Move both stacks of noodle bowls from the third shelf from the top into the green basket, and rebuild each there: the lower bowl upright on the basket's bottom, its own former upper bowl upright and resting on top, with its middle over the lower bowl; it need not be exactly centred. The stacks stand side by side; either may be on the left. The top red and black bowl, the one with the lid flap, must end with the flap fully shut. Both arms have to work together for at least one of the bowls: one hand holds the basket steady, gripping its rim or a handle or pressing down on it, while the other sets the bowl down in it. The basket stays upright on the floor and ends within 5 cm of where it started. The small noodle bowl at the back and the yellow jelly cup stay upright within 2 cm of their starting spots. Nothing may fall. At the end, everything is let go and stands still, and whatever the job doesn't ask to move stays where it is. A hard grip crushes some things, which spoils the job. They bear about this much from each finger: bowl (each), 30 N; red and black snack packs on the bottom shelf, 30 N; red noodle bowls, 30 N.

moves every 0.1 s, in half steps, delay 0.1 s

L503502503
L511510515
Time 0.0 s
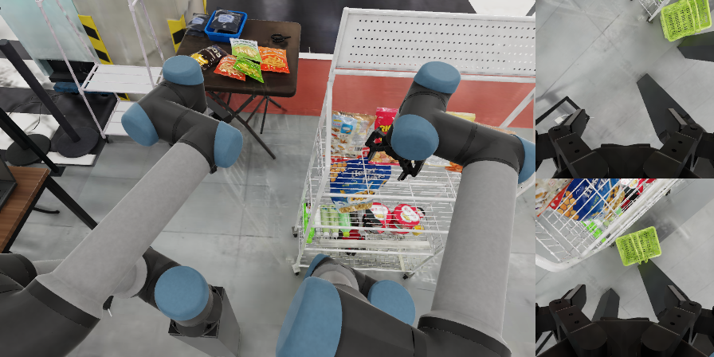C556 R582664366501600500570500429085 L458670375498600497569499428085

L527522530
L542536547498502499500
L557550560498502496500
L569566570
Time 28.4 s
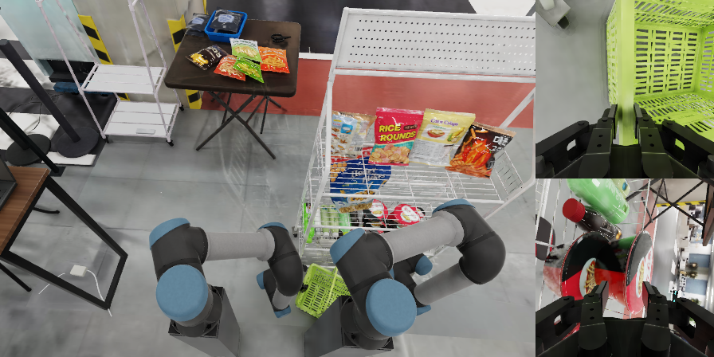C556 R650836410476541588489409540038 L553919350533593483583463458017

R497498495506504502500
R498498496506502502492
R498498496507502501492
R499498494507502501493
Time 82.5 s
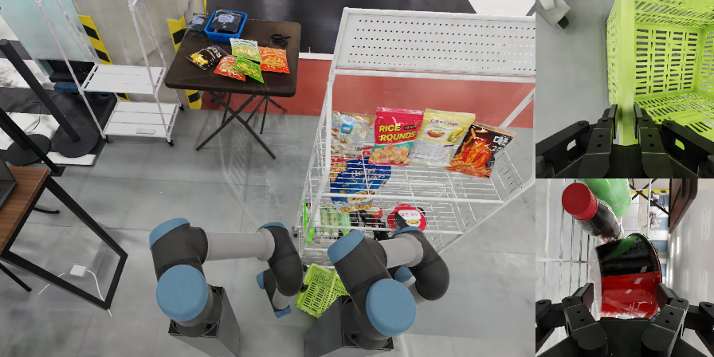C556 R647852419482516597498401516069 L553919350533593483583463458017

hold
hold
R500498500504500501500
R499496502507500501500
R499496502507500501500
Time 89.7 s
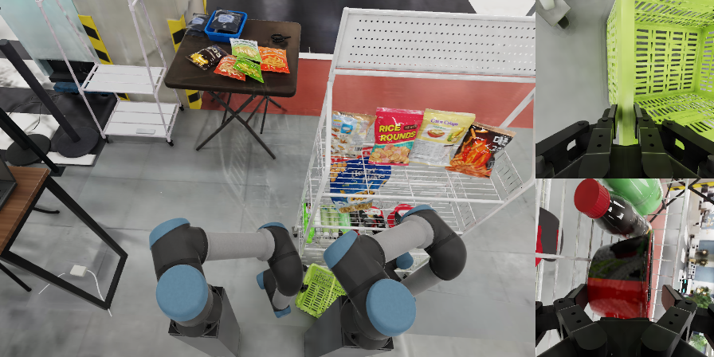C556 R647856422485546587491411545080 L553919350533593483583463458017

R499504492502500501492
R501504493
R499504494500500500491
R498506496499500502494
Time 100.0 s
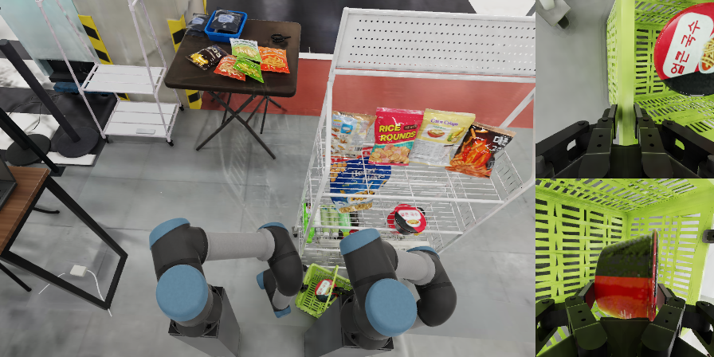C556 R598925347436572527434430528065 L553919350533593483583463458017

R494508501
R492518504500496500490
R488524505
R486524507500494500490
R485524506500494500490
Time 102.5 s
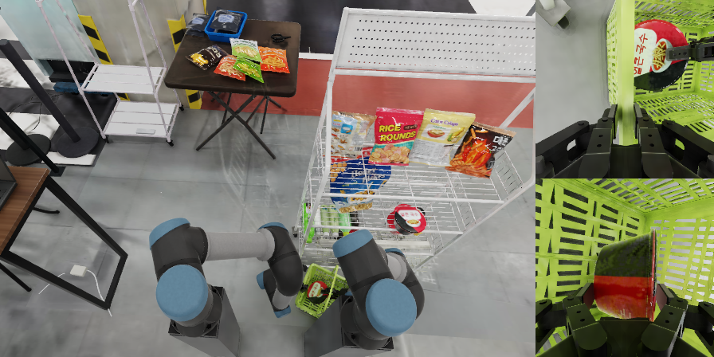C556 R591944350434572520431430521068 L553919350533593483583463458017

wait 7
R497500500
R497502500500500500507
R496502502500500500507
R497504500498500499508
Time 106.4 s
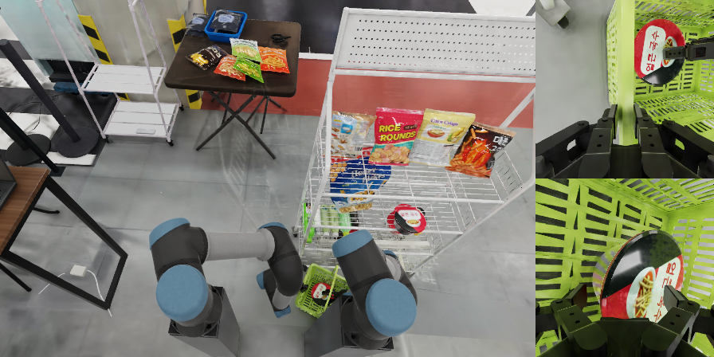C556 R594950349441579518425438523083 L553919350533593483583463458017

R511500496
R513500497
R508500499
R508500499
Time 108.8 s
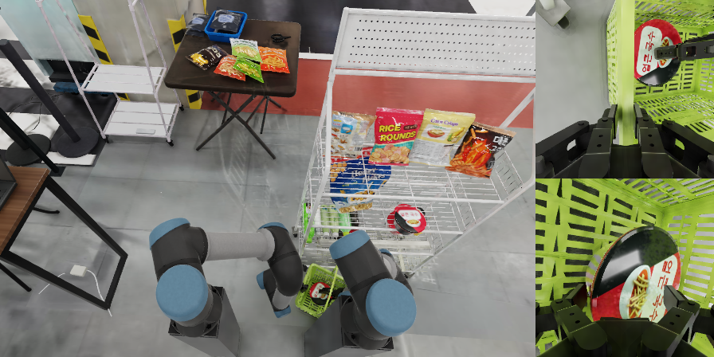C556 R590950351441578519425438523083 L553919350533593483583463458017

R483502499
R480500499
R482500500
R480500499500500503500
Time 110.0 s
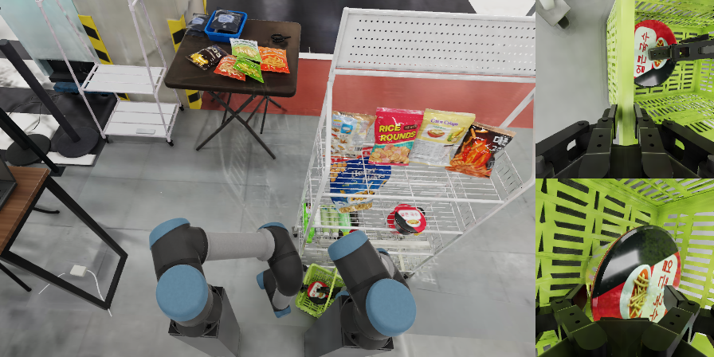C556 R587951352440578519425438523083 L553919350533593483583463458017

R483502499
R483500499
R484500497
R486500499
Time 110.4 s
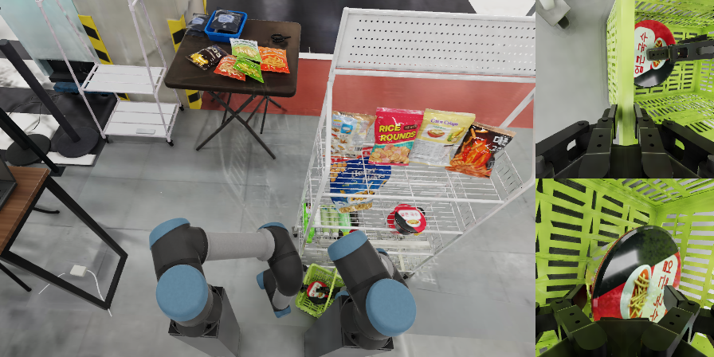C556 R586951352440578519426437523083 L553919350533593483583463458017

R488500498
R488500498
R490500497
R493500499
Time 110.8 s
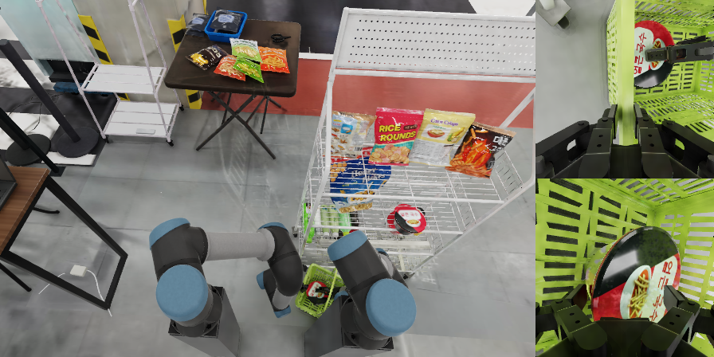C556 R585951352440578519426437523083 L553919350533593483583463458017

R496500499
hold
hold
hold
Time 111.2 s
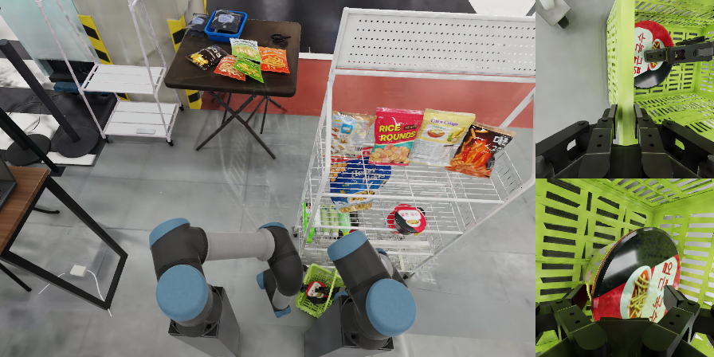C556 R584951352440577519426437523083 L553919350533593483583463458017

R511484496
R522468492
R539438491
R550422489500502500500
R562400497502510504495
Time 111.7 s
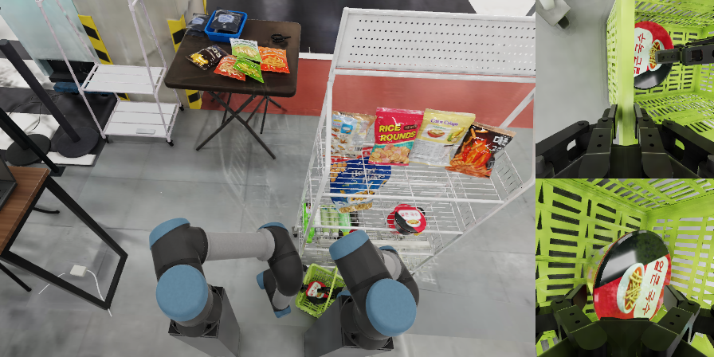C556 R588941350439577519427436523083 L553919350533593483583463458017

R568392502502518507495
R578390512505526509472
R580392516505530509477
R586396524508534512460
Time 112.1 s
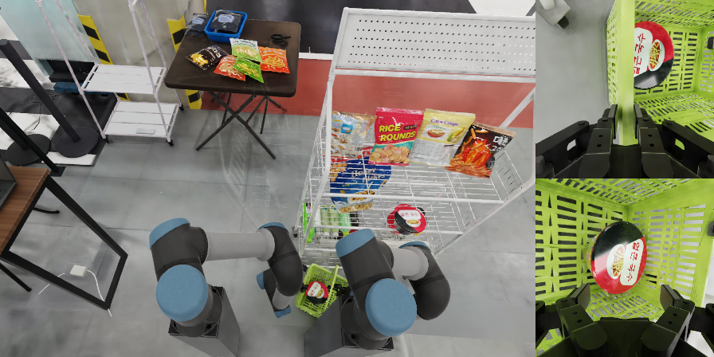C556 R600922351438573529434431531061 L553919350533593483583463458017

R586396527508536512472
R590400530520522504460
R588400531531510494469
R591402534540500486477
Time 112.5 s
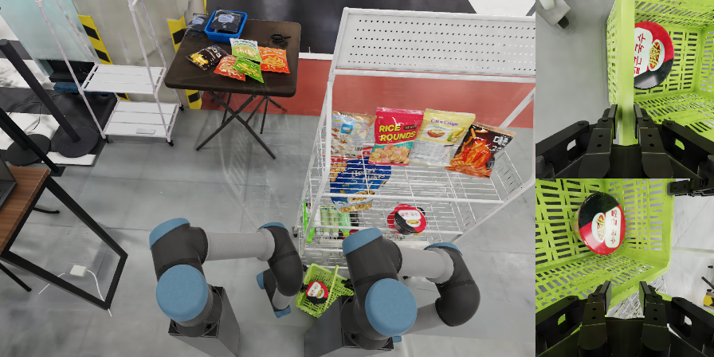C556 R614904357441566546442425532017 L553919350533593483583463458017

R592402536541500485492
R592404536539500481500
R590404538539502478500
R590406538537504476500
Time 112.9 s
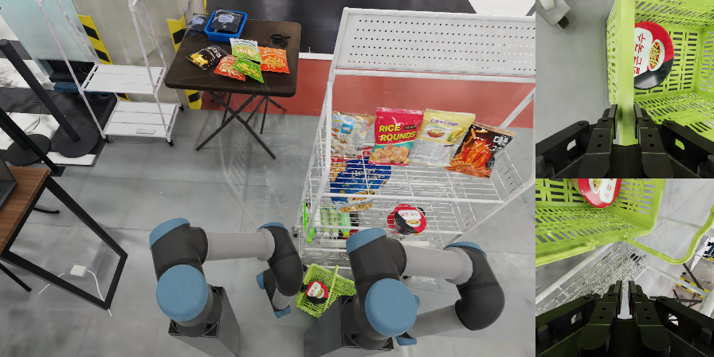C556 R627889362446559560435425516009 L553919350533593483583463458017

R589406540537504474500
R588408538536504472500
R588410538534504471500
R588412538533506470500
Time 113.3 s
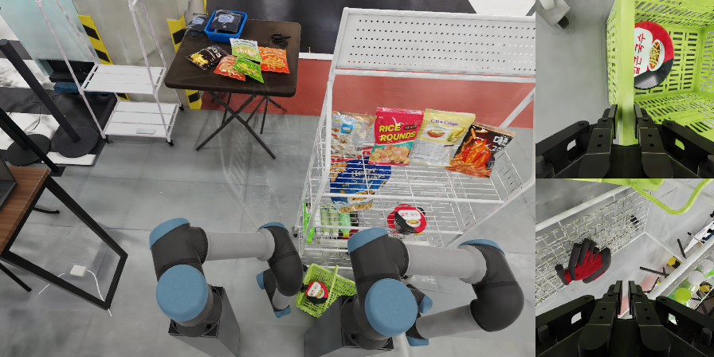C556 R644870370458550576423436499009 L553919350533593483583463458017

R585414539531506466500
R582414539529508464500
R580414538528508463500
R580416538525510463500
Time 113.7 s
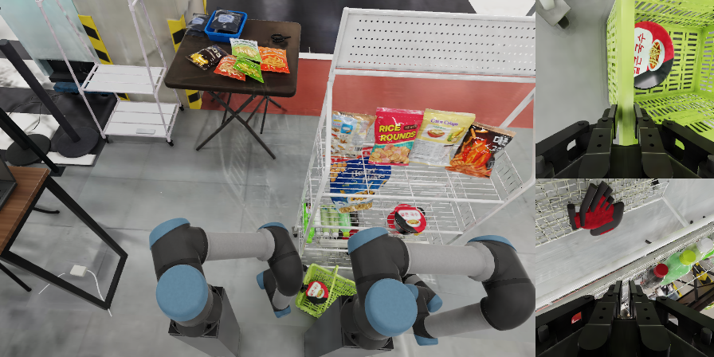C556 R656857377469543585413452493009 L553919350533593483583463458017

R580416538523510462500
R578418538522512461500
R575418538522512461500
R570424537518512463500
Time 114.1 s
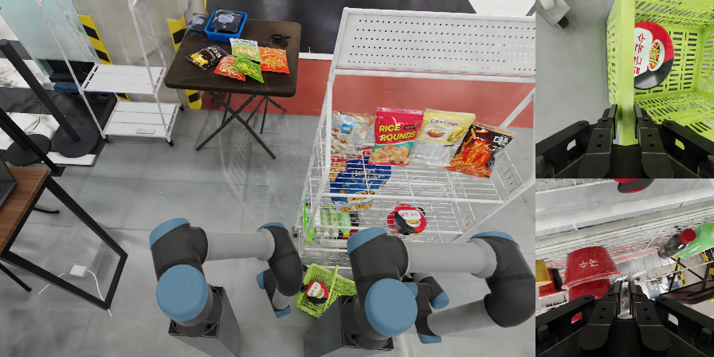C556 R670843383485535592403475494009 L553919350533593483583463458017

R566428533516510464500
R551442526511510470500
R541454523509508476500
R520476514505504488500
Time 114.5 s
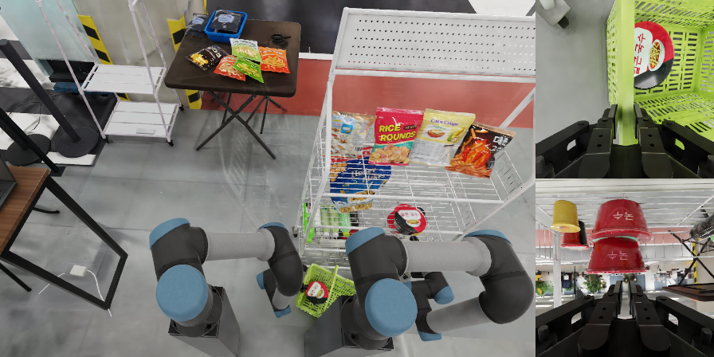C556 R681830389498528596400496499009 L553919350533593483583463458017

R509490508
hold
hold
hold
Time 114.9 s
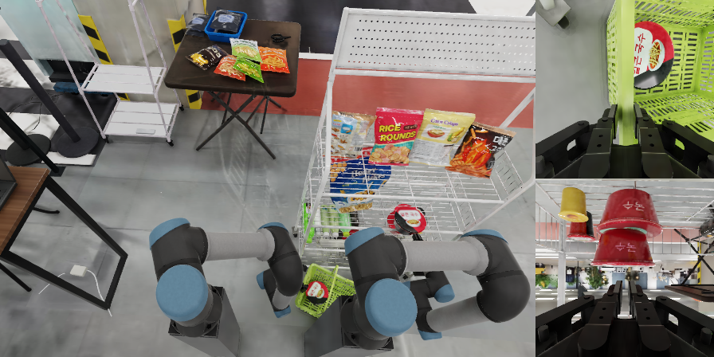C556 R683828390500527596400500500009 L553919350533593483583463458017

hold
R501500511
R502502523
R501504530
R501504530
R501504530
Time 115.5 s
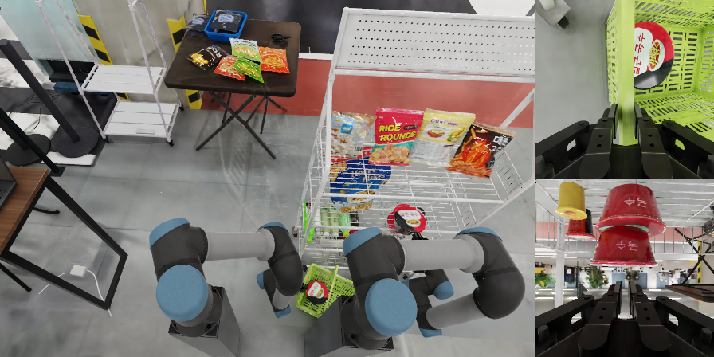C556 R683829395500526596400500500009 L553919350533593483583463458017

R502504533
R500506531
R500506531
R501506530
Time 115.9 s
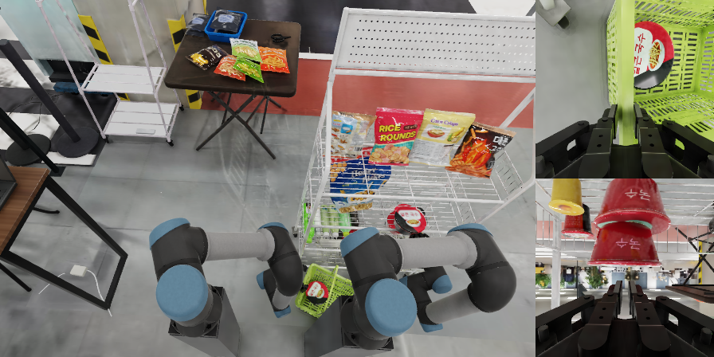C556 R683829400500526596400500500009 L553919350533593483583463458017

R501504530
R501506530
R500506531
R500506531
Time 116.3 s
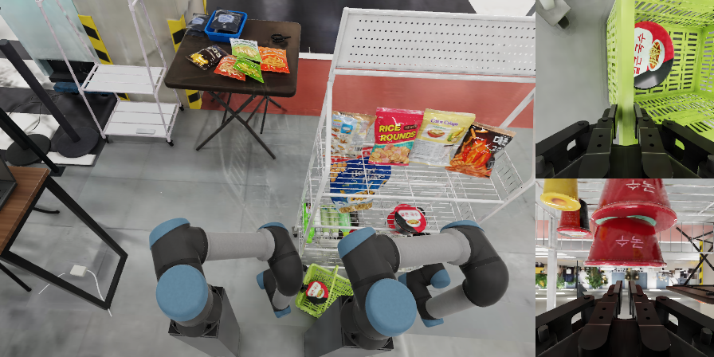C556 R684829405500526596400500500009 L553919350533593483583463458017

R500504531
R501504530
R503506531
R501506530
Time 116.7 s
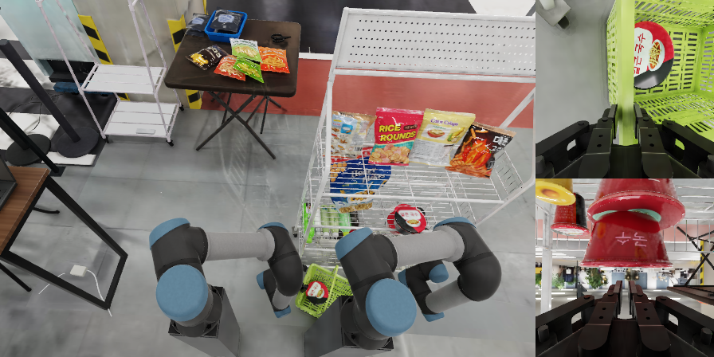C556 R684830411500526596400500500009 L553919350533593483583463458017

R500506531
R500504531
R500504531
R501504530
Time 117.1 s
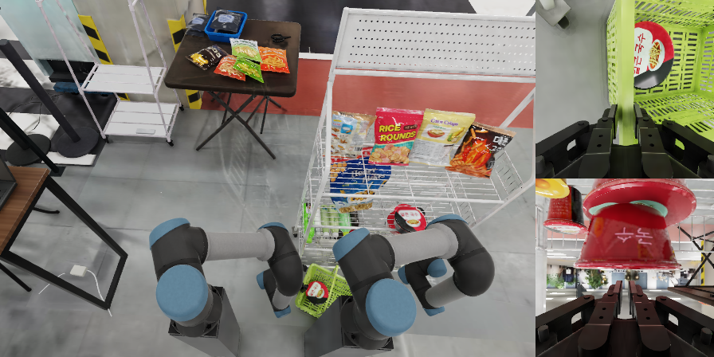C556 R684830416500526596400500500009 L553919350533593483583463458017

R500506528
R502504520
R500504518
R502504517
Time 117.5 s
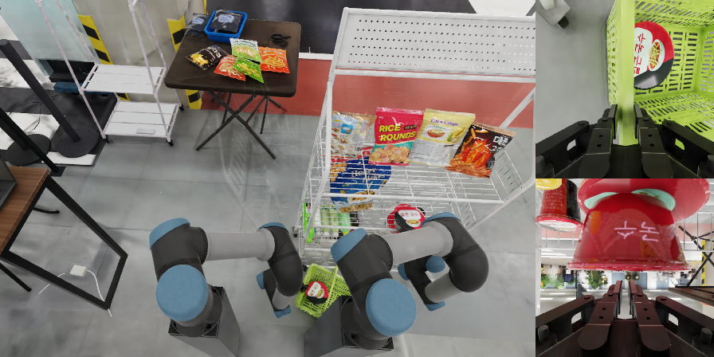C556 R685831421500526596400500500009 L553919350533593483583463458017

R501504521
R500504518
R499504517
R500504516
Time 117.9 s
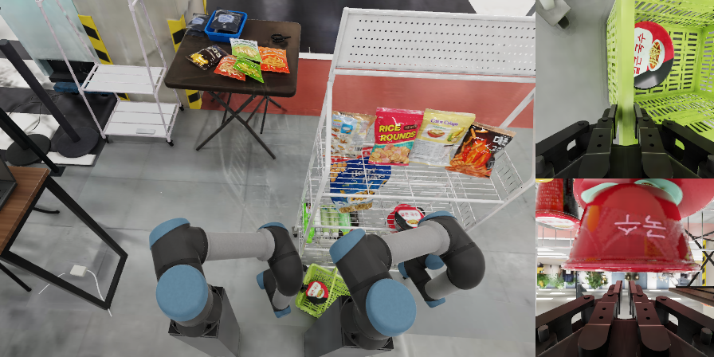C556 R685831425500526596400500500009 L553919350533593483583463458017

R500504513
R501504508
R499504507
R501504508
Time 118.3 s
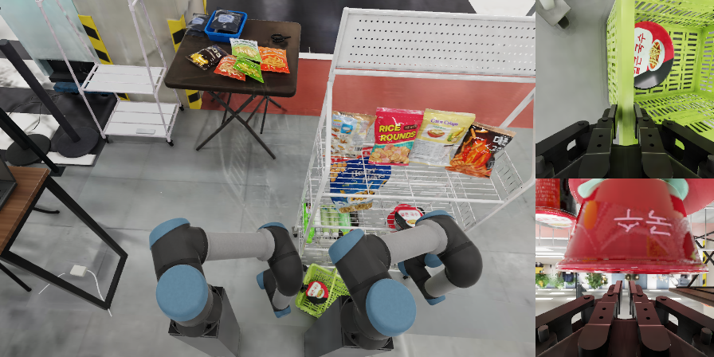C556 R685831427500526596400500500009 L553919350533593483583463458017

R500504510
R501504508
R499504507
R499502507
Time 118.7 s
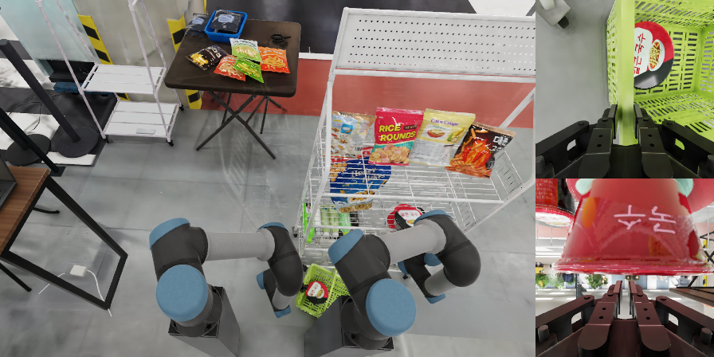C556 R685831428500526596400500500009 L553919350533593483583463458017

R499502507
R499502504
R502504504
R499504504
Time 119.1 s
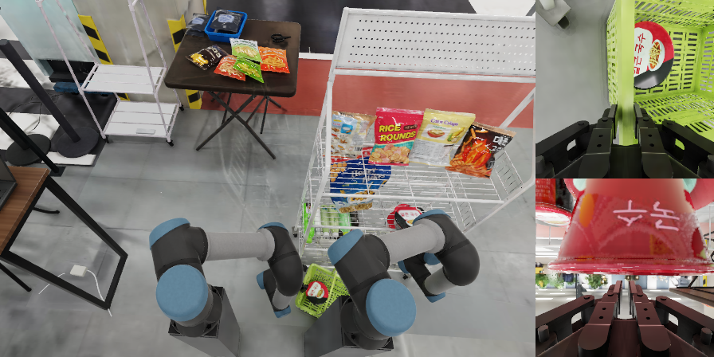C556 R685831429500526596400500500009 L553919350533593483583463458017

R501504506
R499502504
R501502506
R499504504
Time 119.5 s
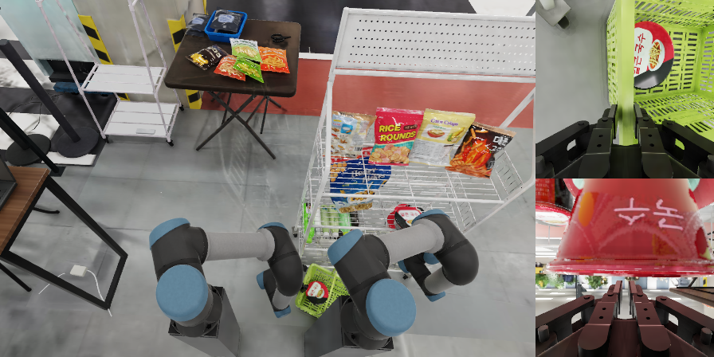C556 R685831430500526596400500500009 L553919350533593483583463458017

R501504506
R501504506
R499502507
R498502506
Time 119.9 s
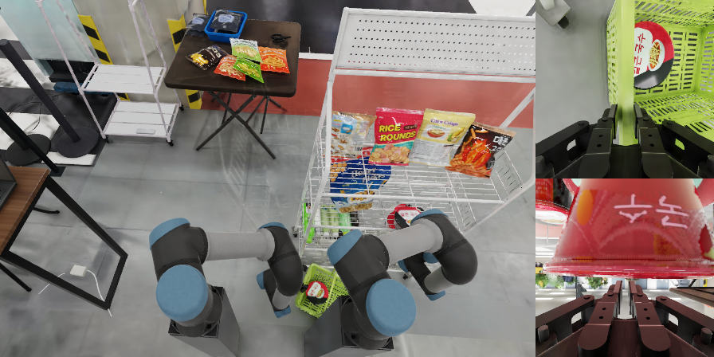C556 R685832431500526596400500500009 L553919350533593483583463458017

R500502503
R500502500
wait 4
R500504500
R500506500
R500504500
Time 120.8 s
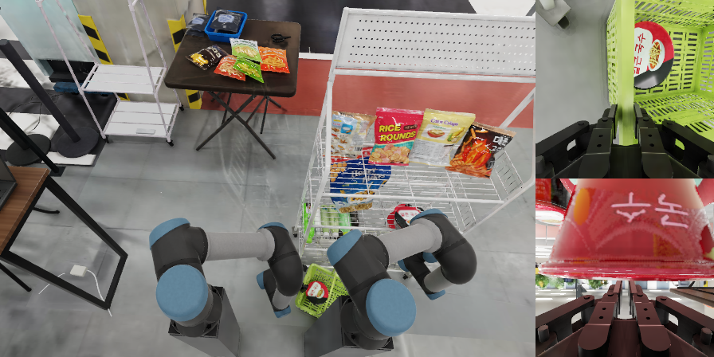C556 R685832432500527596400500500009 L553919350533593483583463458017

R500504500
hold
R502504501
hold
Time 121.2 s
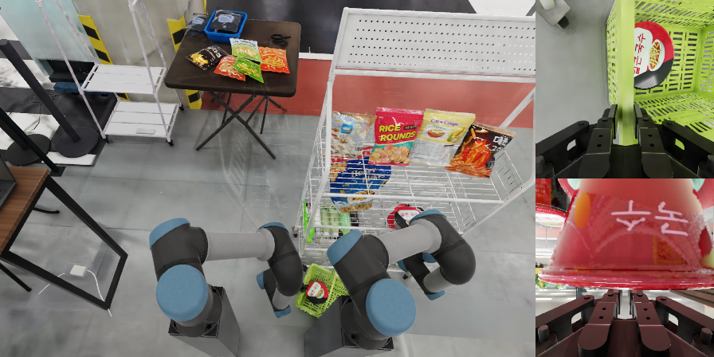C556 R685833432500527596400500500009 L553919350533593483583463458017

R500504500
hold
R500504500
hold
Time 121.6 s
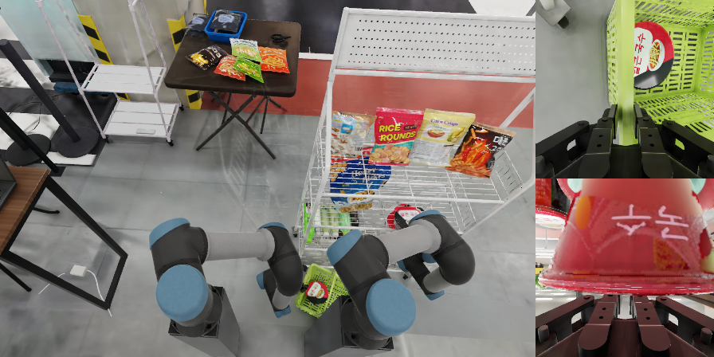C556 R685833432500527596400500500009 L553919350533593483583463458017

R500504500
hold
R500504500
hold
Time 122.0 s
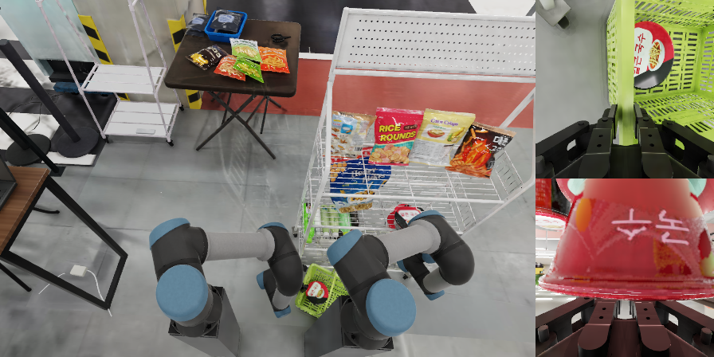C556 R685834432500527596400500500009 L553919350533593483583463458017

R500504500
R500500500
hold
R500498500
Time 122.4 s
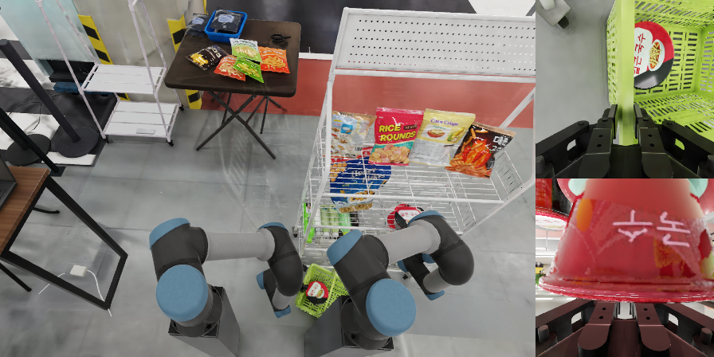C556 R686834432500526596400500500009 L553919350533593483583463458017

R502496501
R500494503
R502494501
R502494501
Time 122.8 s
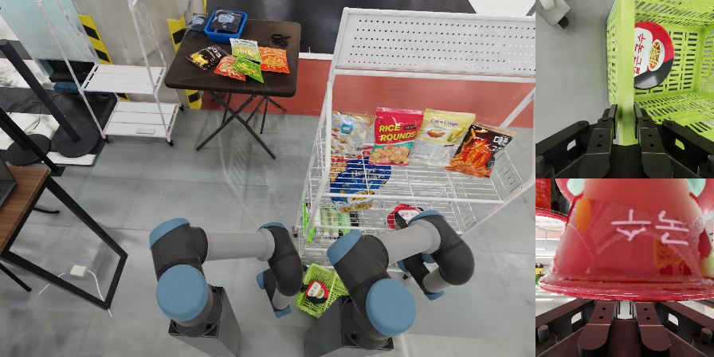C556 R685834432500527596400500500009 L553919350533593483583463458017

R503496503
R503496503
R503496503
hold
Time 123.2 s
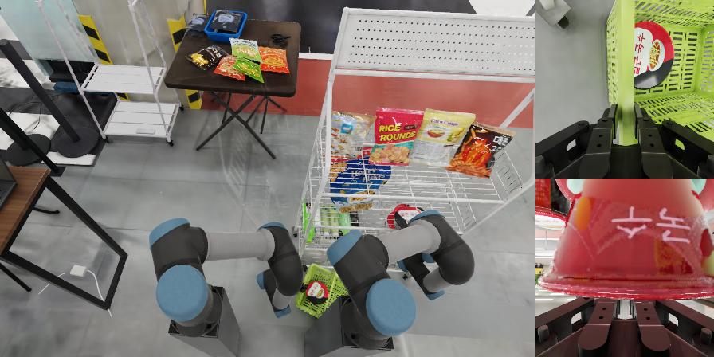C556 R685834432500527596400500500009 L553919350533593483583463458017

R501498498
R501498496
R501498493
R500498490
R500498490
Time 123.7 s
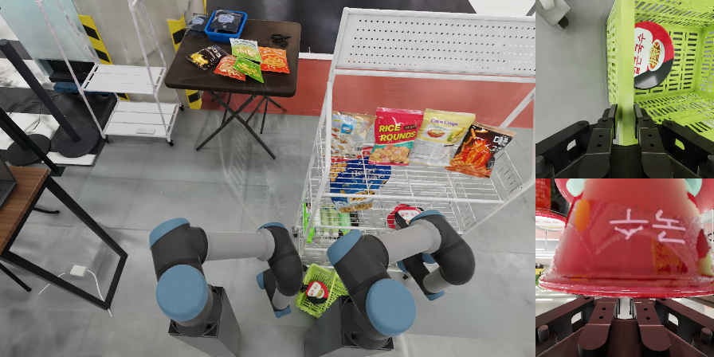C556 R685834431500527596400499500009 L553919350533593483583463458017

R500498490
R502498491
R502498491
R504498493
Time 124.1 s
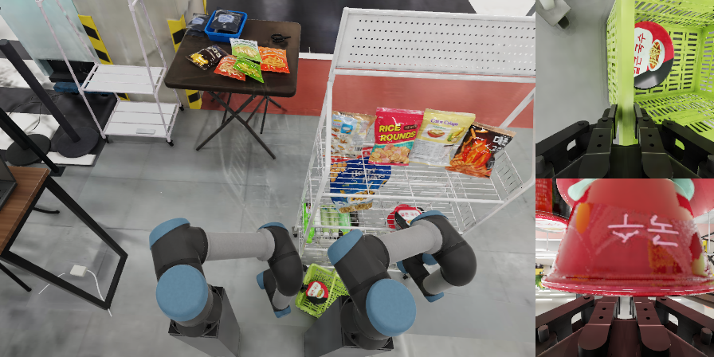C556 R685834430500527596400500500009 L553919350533593483583463458017

R502498494
R502498494
R502498494
R502498494
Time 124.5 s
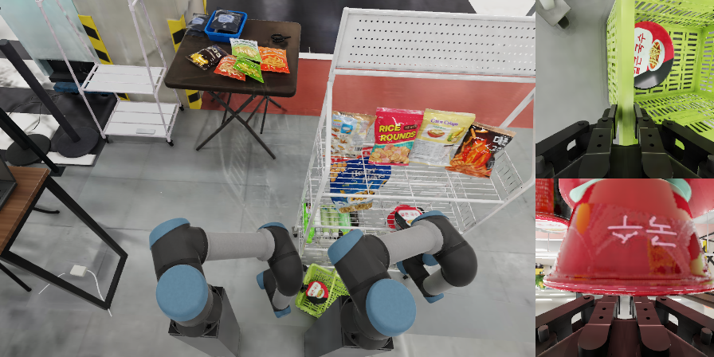C556 R685834429500527596400500500009 L553919350533593483583463458017

R502498494
R502498494
R502498494
R502498494
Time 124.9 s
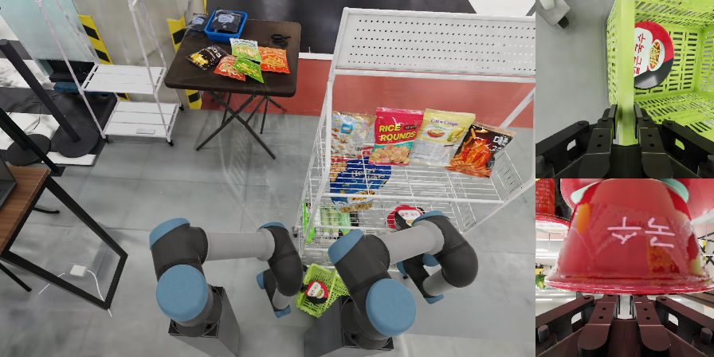C556 R684834428500527596400500500009 L553919350533593483583463458017

R502498494
R504498493
R504498493
R502498494
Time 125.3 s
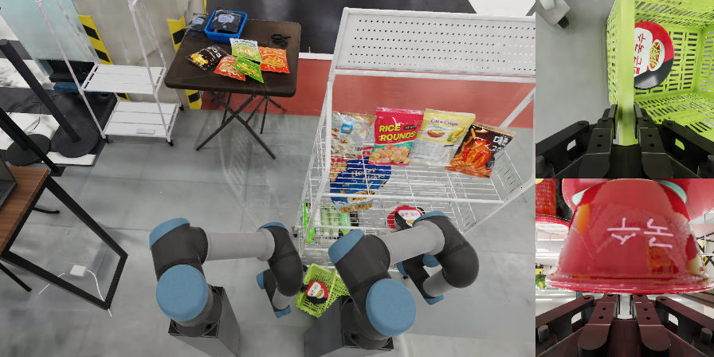C556 R684834427500527596400500500009 L553919350533593483583463458017

R503498497
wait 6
R500498503
R500498503
R501498506
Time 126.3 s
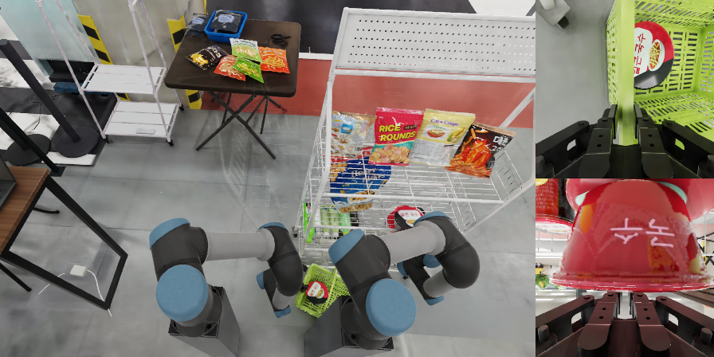C556 R685833427500527596400500500009 L553919350533593483583463458017

R501500506
R501500508
R499500507
R498502506
R496502505
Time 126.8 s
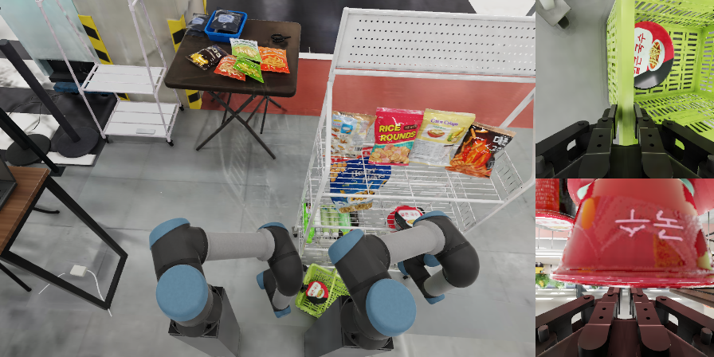C556 R685833428500526596400500500009 L553919350533593483583463458017

R498502506
R496504507
R496504507
R496504507
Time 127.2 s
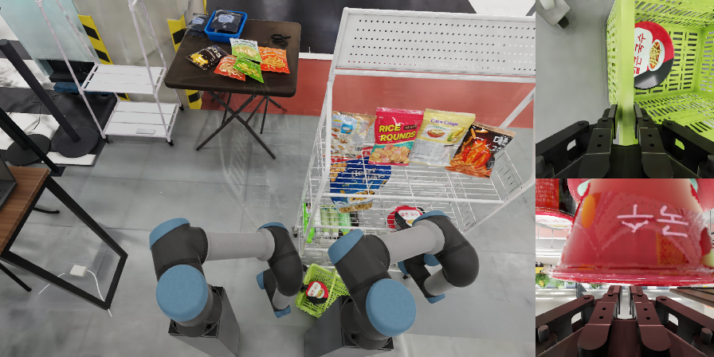C556 R686832429500526596400500500009 L553919350533593483583463458017

R495506506
R495506506
R493508505
R492510504
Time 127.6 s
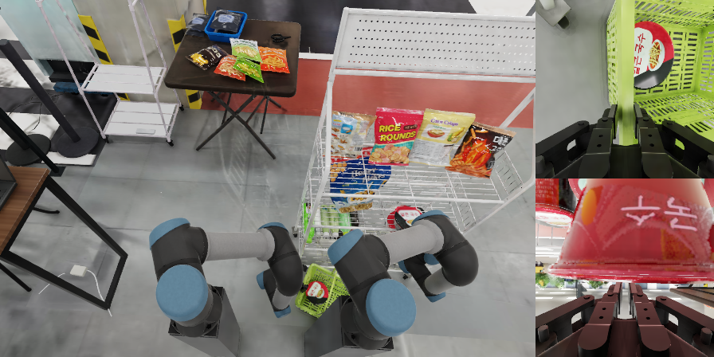C556 R686832430500526597400501500009 L553919350533593483583463458017

R492510504
R493510505
R492510504
R492512501
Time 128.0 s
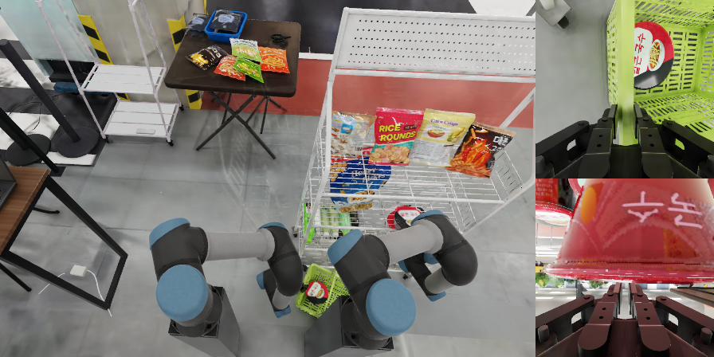C556 R686832431500526597400501500009 L553919350533593483583463458017

R490514500
R492514501
R492514501
R491512498
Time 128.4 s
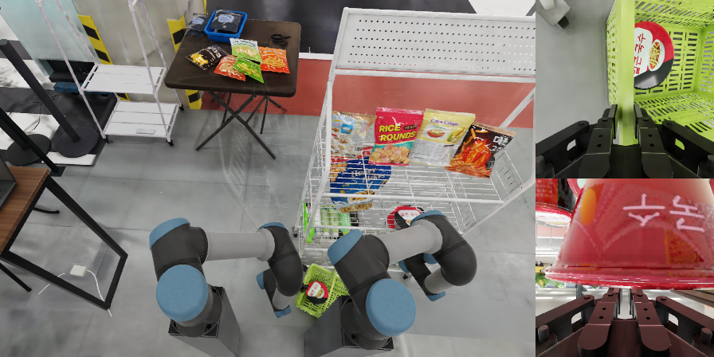C556 R686832431500526597400501500009 L553919350533593483583463458017

R491512498
R491510498
R493508499
R493506499
